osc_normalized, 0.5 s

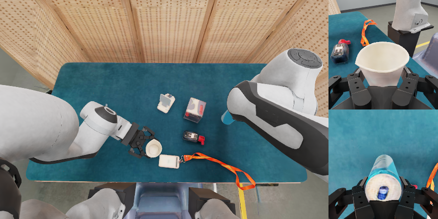R 442 -291 187, 1 0 -100, -100 1 -1, 54. L 261 54 89, -34 -79 -50, -92 40 0, 63. Camera 196 -7 761, 36 4 -93, 9 -100 -1

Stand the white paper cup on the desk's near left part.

[-0.186, 0.202, -0.003, 0.000, 0.000, 0.000, 0.68, -0.056, 0.196, 0.003, 0.000, 0.000, 0.000, -0.50]
